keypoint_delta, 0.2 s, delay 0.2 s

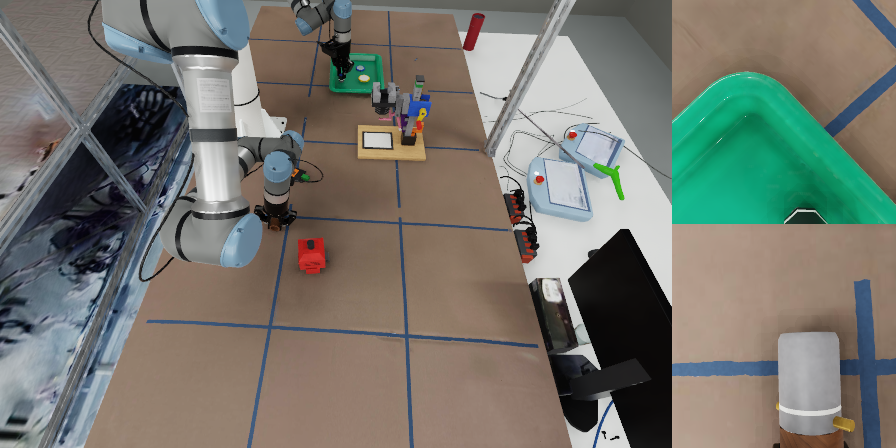R -199 984 666, -16 99 1, 98 16 -7, 37. L 38 966 1542, 0 100 0, -70 0 71, 30. Camera 1005, 1 82 57, 100 -1 0

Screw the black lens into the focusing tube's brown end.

R500485501537505497465494502 L500500500521500479479500521
